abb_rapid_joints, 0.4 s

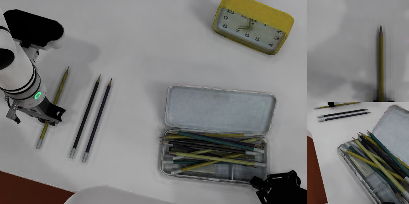R joints 22 72 -171 -80 -163 25 203, 249 -151 25, 29 69 -67, 92 -39 0, 0. L joints -37 -76 -35 -89 113 -65 -47, 272 265 17, -1 1 -100, -3 -100 -1, 14. Camera 109 9 752, 32 8 -94, 25 -97 0
T_ROB_R: MoveAbsJ [21.6,72.3,-170.9,-79.6,-163.0,24.9,203.1], vmax, fine, tool0;
T_ROB_R: g_MoveTo 0.0;
T_ROB_L: MoveAbsJ [-37.2,-75.6,-34.6,-89.4,113.4,-65.2,-47.4], vmax, fine, tool0;
T_ROB_L: g_MoveTo 14.2;

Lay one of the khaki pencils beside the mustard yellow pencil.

T_ROB_L: MoveAbsJ [-47.0,-80.8,-33.1,-97.3,115.7,-69.8,-46.0], vmax, fine, tool0;
T_ROB_L: g_MoveTo 13.9;
